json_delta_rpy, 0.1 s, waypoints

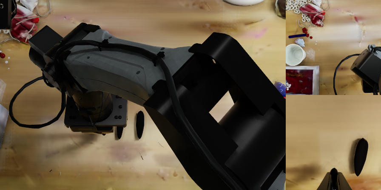R 226 87 31, -4 -3 -100, 1 -100 3, 7. L 276 225 321, 49 1 -87, -1 -100 -2, 98. Camera -17 0 693, 43 2 -90, 2 -100 -1

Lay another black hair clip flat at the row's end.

{"right": {"position": {"x": -2.4, "y": 4.9, "z": -13.5}, "rotation": {"roll": 1.7, "pitch": -1.4, "yaw": -1.8}, "grip": 0.02}, "left": {"position": {"x": 0.1, "y": -0.1, "z": 0.3}, "rotation": {"roll": 0.0, "pitch": -0.1, "yaw": 0.0}}}
